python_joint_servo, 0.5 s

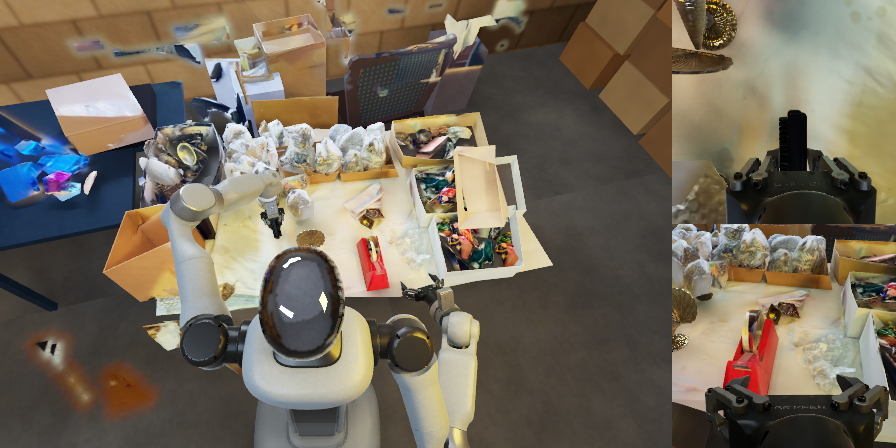R joints -121 72 72 135 19 -32 -38, 302 -345 180, 78 21 -58, 27 -96 2, 102. L joints 152 68 -74 -64 -2 -31 47, 577 170 60, 0 0 -100, -27 96 0, 32. Camera -199 -39 1368, 52 -3 -86, -2 -100 2
right.servo_j([-2.104, 1.258, 1.253, 2.355, 0.333, -0.563, -0.664])
right.gripper.move(0.102)
left.servo_j([2.647, 1.194, -1.289, -1.126, -0.030, -0.542, 0.828])
left.gripper.move(0.032)

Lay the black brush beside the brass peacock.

left.servo_j([2.543, 1.201, -1.316, -1.245, -0.121, -0.483, 0.927])
left.gripper.move(0.010)
